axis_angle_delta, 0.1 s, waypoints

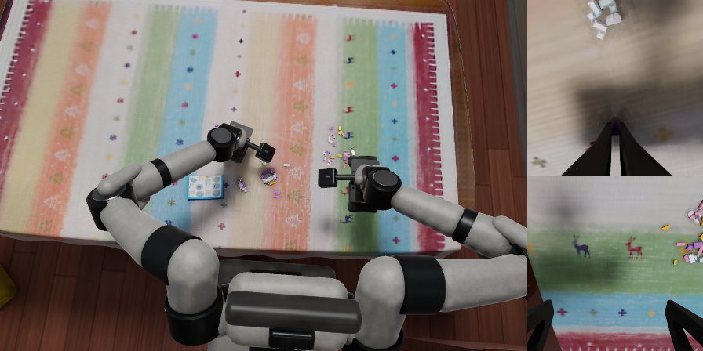R 302 -182 136, 0 0 -100, 100 -1 0, 89. L 430 137 15, 0 1 -100, -95 32 0, 6. Camera -4 39 1221, 29 1 -96, 5 -100 0

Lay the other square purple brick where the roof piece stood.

left position: 0.3 0.1 2.2; rotation: 0.34 0.79 -0.51 0.3; gripper: 0.1
